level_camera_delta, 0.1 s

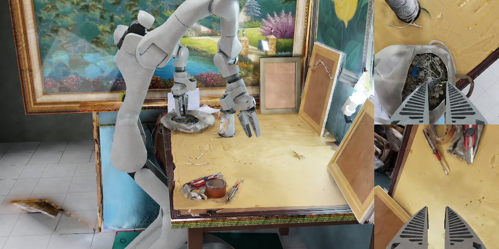R 278 631 1615, 37 92 -13, -55 33 77, 41. L -28 721 2157, 3 100 4, -64 5 -77, 39. Base. Camera 823, 0 34 94, 100 0 0

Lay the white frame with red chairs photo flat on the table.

R524490488497494496501 L500500500500500500501 B500500500
